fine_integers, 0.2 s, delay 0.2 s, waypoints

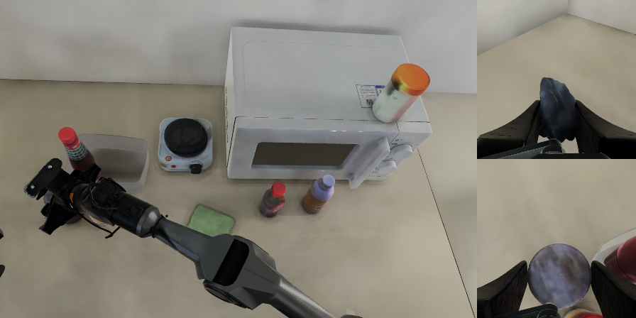R 332 295 105, 34 62 -71, 87 -49 -1, 62. L 234 463 139, 70 50 -50, 58 -81 0, 28. Camera 0 -4 881, 48 -11 -87, -5 -99 10
33197,29455,10454,-22360,-13068,-9209,6197,23439,46343,13932,-23687,-7638,-13604,2833

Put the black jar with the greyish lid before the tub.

33120,29494,10556,-22211,-13034,-9403,7950,23381,46349,13859,-23695,-7497,-13684,0
